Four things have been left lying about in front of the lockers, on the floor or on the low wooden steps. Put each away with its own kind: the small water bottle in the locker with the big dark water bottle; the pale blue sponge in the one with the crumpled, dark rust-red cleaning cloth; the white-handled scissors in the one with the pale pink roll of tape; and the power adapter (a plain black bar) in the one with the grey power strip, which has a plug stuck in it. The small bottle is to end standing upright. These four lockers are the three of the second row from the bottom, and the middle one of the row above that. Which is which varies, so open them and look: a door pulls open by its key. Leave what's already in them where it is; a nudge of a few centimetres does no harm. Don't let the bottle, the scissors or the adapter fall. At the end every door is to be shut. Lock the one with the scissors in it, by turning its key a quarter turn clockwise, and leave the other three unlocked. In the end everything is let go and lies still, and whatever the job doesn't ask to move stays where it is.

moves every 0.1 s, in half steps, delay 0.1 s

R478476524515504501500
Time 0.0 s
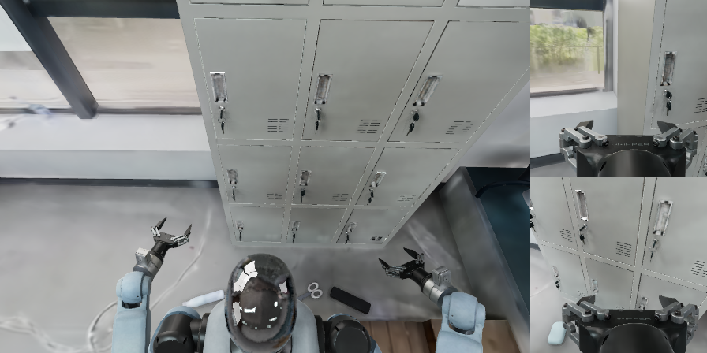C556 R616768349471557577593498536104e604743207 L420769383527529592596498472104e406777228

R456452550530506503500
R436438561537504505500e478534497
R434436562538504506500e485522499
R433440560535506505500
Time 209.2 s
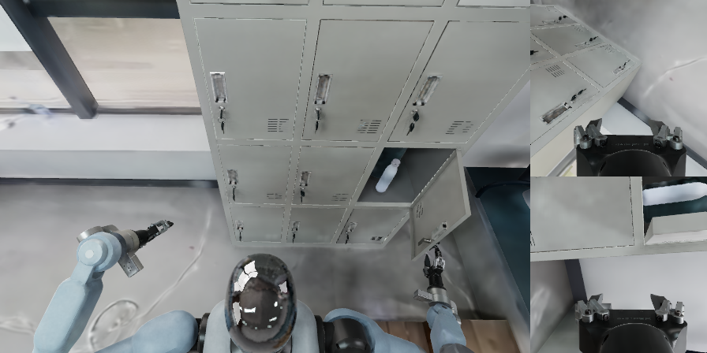C556 R691816374520514597488402517080e634739257 L418745359520580557420547462078e368715239

R535348537481444391500e533364586
R497360541481436397500e517372591
R474380536477434406500e504378589
R459396528477432419500e491386587
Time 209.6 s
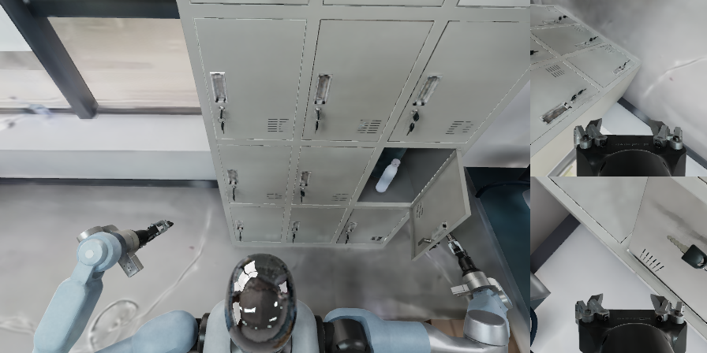C556 R691787382488524596419441505080e639714274 L418745359520580557420547462078e368715239

R447428518475434430500e482406586
R456452500475442443500e478424573
R466464492479452454500e477442558
R478476490483466468500e481458544
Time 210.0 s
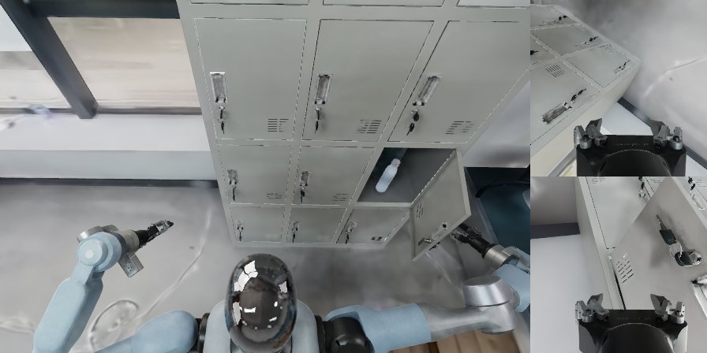C556 R680775384464549579407478472080e637697288 L418745359520580557420547462078e368715239

R489488491488480483500e487476525
R498500494496492493500e497494509
hold
hold
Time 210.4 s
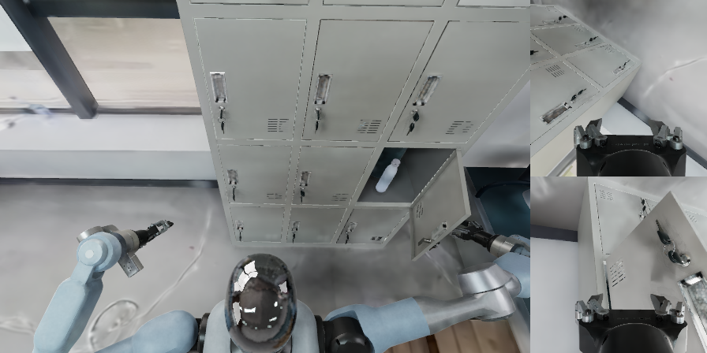C556 R678774383462556574408484464080e635692293 L418745359520580557420547462078e368715239

hold
hold
R491494503500502500464
R480488504500502500464
R478488505500500500474
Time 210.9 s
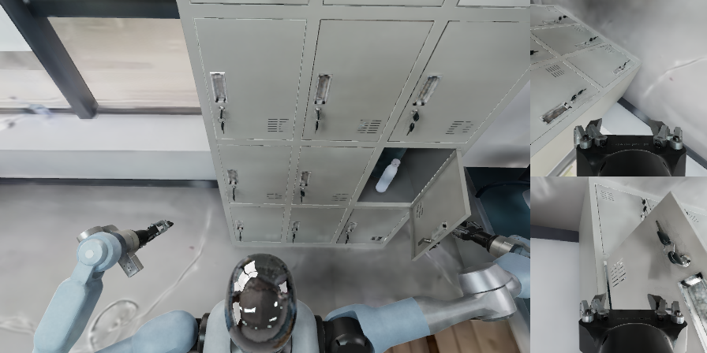C556 R677773383463556574408484465052e634690292 L418745359520580557420547462078e368715239

R478490503500502500492
R476488504e494472481
R474486504e496476480
R475484506
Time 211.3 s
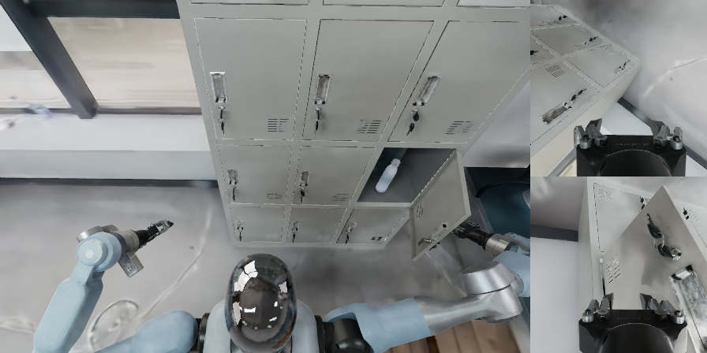C556 R672770384464556574407484467045e632683290 L418745359520580557420547462078e368715239

R472486505501502502500
R471484508
R478492503
R478490503498502501500
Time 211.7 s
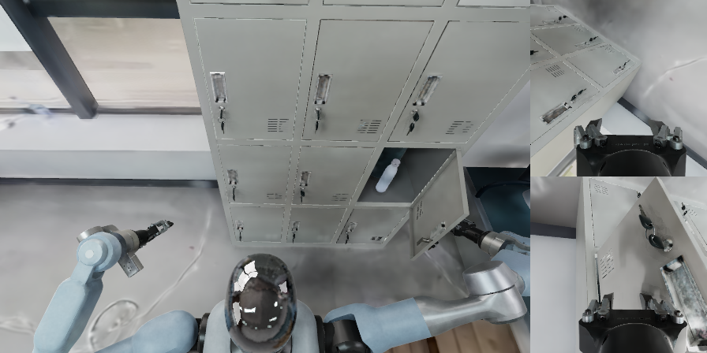C556 R668768385464556575407484467044e630679289 L418745359520580557420547462078e368715239

R477486506
R468482506500502500500e487468485
R472486505e491476484
R461478509501506502500
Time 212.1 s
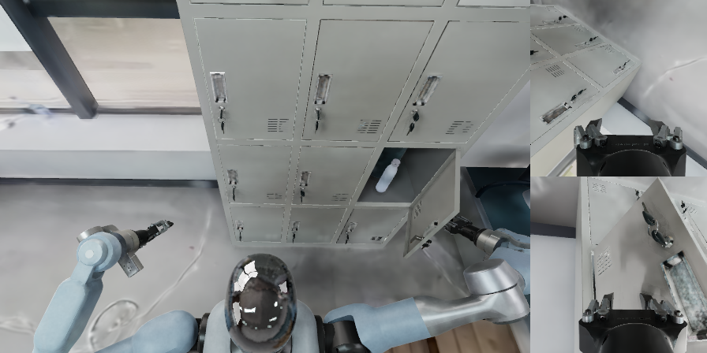C556 R664766386466556575406484470044e627673288 L418745359520580557420547462078e368715239

R451470516501508502500
R440464522501508502500
R441468526501508502500
R444466529499508503500
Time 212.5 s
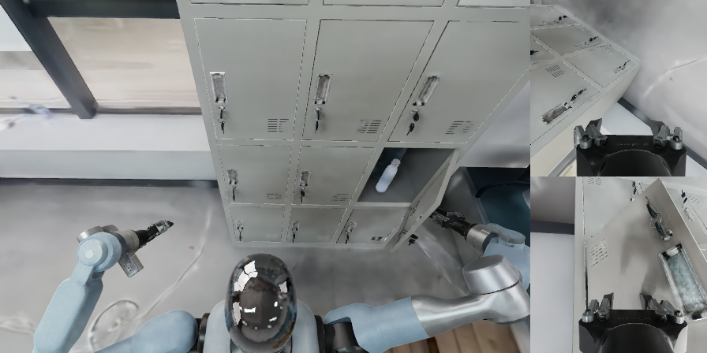C556 R656759390472556578404484476044e621663287 L418745359520580557420547462078e368715239

R445466531499508503500
R449464538500508500500
R450466540501508502500
R455466542501508502500
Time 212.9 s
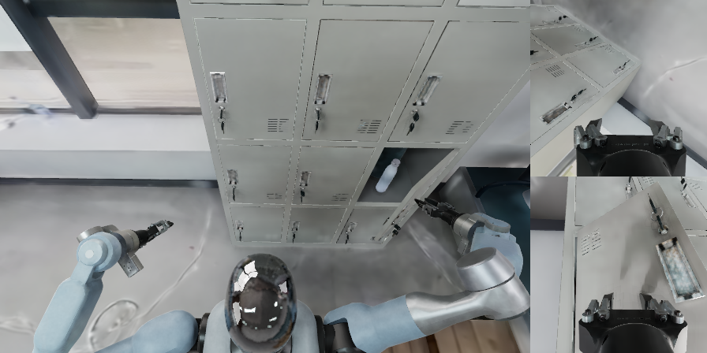C556 R646752399478556580403484485044e613655288 L418745359520580557420547462078e368715239

R458464544500508500500
R463464546500508500500
R465466547500508500500
R473470545500506500500
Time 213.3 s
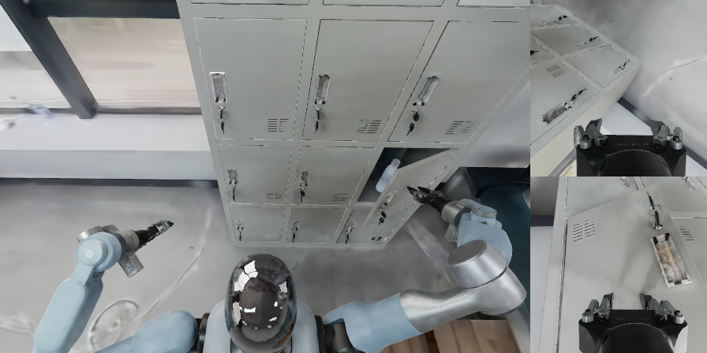C556 R641745407483556581402484491044e608651290 L418745359520580557420547462078e368715239

R478472543500506500500
R487476538500506500500
R489476537502506499500
R494480532502506499500
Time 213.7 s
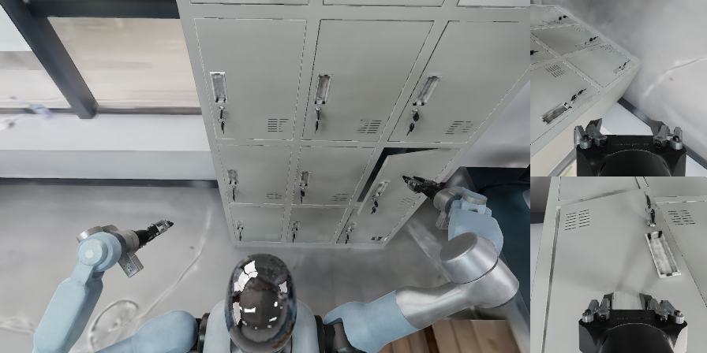C556 R637740416487556582402483496044e604648292 L418745359520580557420547462078e368715239

R494482527500506500500
R498486520
R497486518499504498500
R501492510
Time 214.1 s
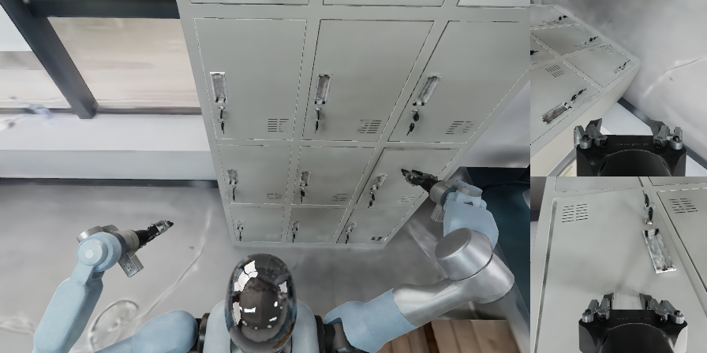C556 R637738419490556582401483499044e603648294 L418745359520580557420547462078e368715239

R497496505
hold
hold
R501498504
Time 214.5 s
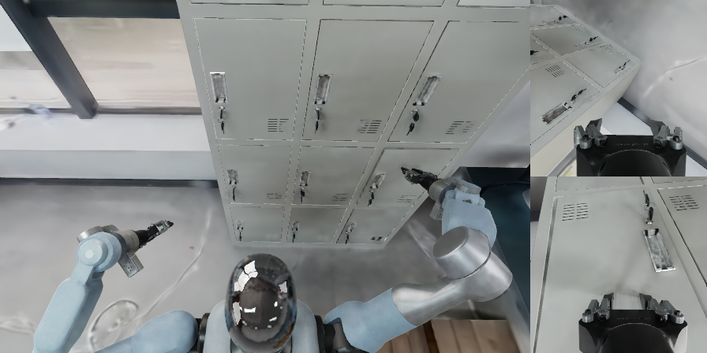C556 R637738420490556582401483499044e602647294 L418745359520580557420547462078e368715239

R501500508
R501498508
R501498508
R501498510
R501498508
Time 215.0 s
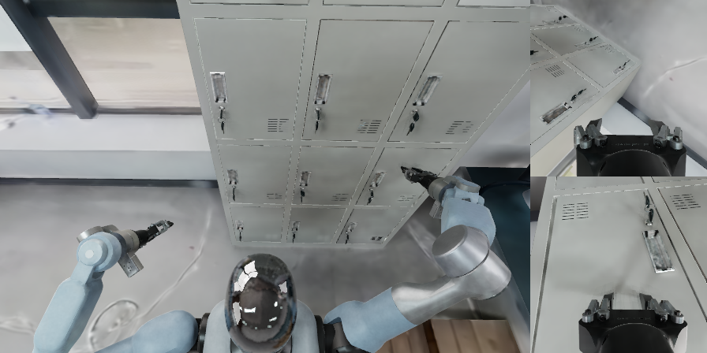C556 R637738421490557582401483500044e602648295 L418745359520580557420547462078e368715239

R500500500500500500500
R500500500
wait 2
R499472460
R498446423
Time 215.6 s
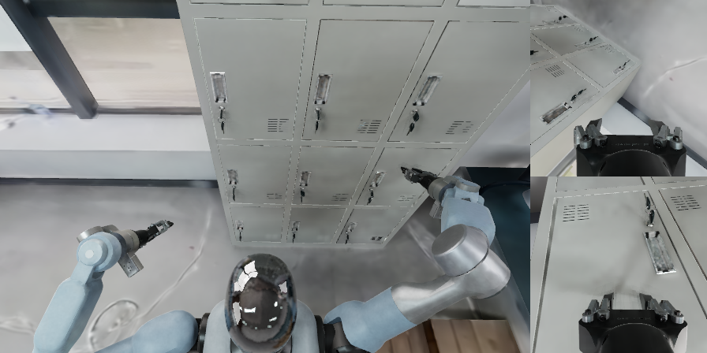C556 R637737418490557582401483500044e601646292 L418745359520580557420547462078e368715239

R498432404
R495436403
R497464440
R499488479
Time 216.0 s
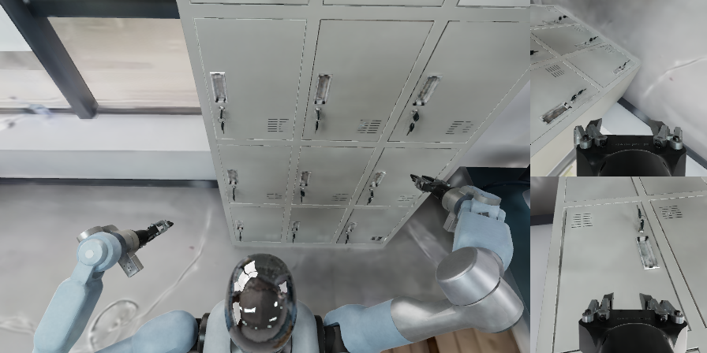C556 R637725402491556582401484500044e595640280 L418745359520580557420547462078e368715239

R496504495
hold
hold
hold
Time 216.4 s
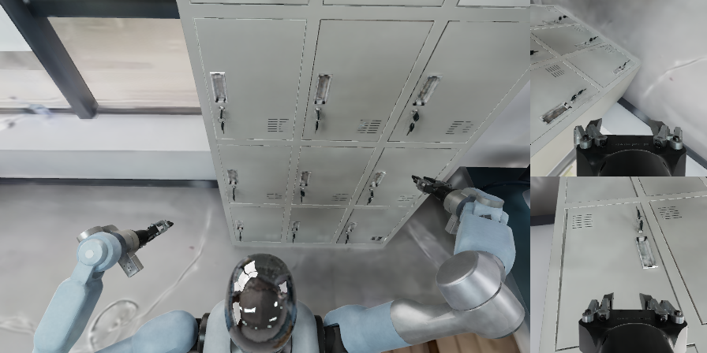C556 R637725402490557582401484500044e595640278 L418745359520580557420547462078e368715239

hold
hold
hold
hold
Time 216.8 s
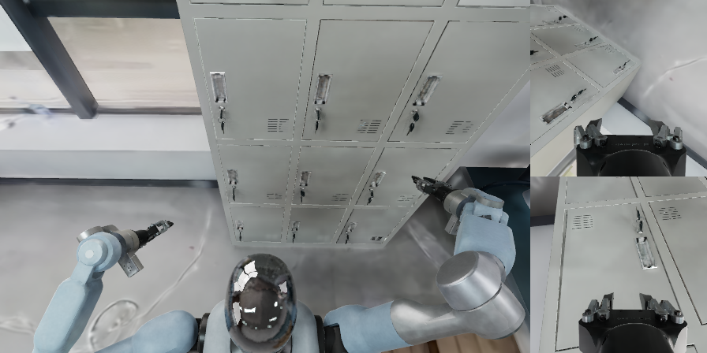C556 R637725402490557582401483500044e595640278 L418745359520580557420547462078e368715239

hold
hold
hold
hold
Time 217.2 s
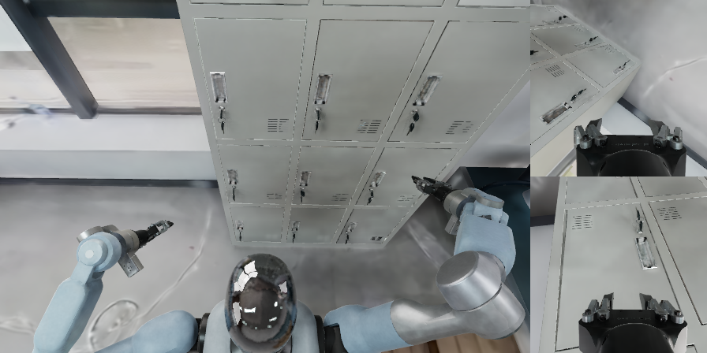C556 R637725401490557582401483500044e595640278 L418745359520580557420547462078e368715239

hold
hold
hold
hold
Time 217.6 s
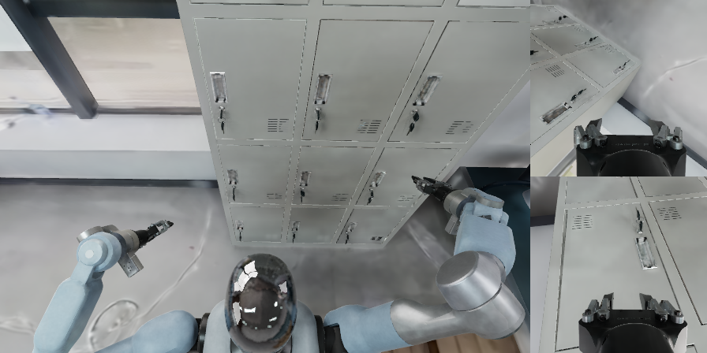C556 R637725401490557582401483500044e595640278 L418745359520580557420547462078e368715239

done
